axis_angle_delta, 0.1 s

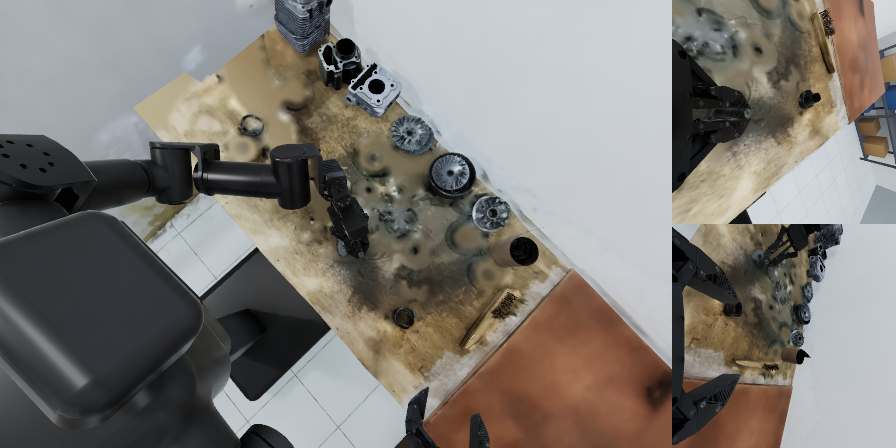R 271 -450 225, 76 29 -58, 36 -93 1, 103. L 350 -108 69, -17 -62 -76, -95 32 -5, 14. Camera 242 -123 912, 13 13 -98, 74 -67 1

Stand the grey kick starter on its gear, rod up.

left position: 0.8 2.8 -0.8; rotation: -0.95 0.26 0.17 6.2; gripper: 1.2
